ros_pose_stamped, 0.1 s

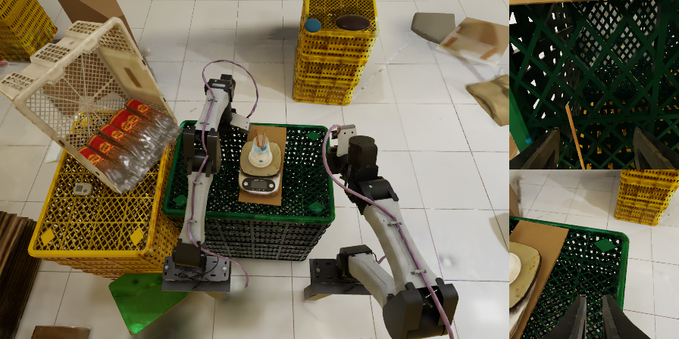R 314 -178 222, 82 14 -56, 17 -99 -1, 11. L 511 168 20, 1 1 -100, -99 12 -1, 51. Camera -142 39 958, 46 2 -89, 2 -100 -1
right_pose: {position: {x: 0.3138, y: -0.1782, z: 0.2215}, orientation: {x: -0.881, y: -0.072, z: -0.466, w: 0.041}}
right_gripper: {position: 0.0107}
left_pose: {position: {x: 0.5110, y: 0.1676, z: 0.0204}, orientation: {x: -0.662, y: 0.749, z: -0.001, w: 0.006}}
left_gripper: {position: 0.0506}

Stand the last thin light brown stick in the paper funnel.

right_pose: {position: {x: 0.3138, y: -0.1782, z: 0.2217}, orientation: {x: -0.881, y: -0.073, z: -0.466, w: 0.042}}
right_gripper: {position: 0.0114}
left_pose: {position: {x: 0.5123, y: 0.1659, z: 0.0109}, orientation: {x: -0.666, y: 0.746, z: 0.000, w: 0.005}}
left_gripper: {position: 0.0519}
